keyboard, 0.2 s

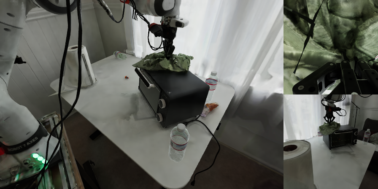R 127 329 741, -2 100 0, -19 0 98, 10. Camera 566, -4 62 78, 100 6 0

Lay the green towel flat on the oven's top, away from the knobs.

> z30
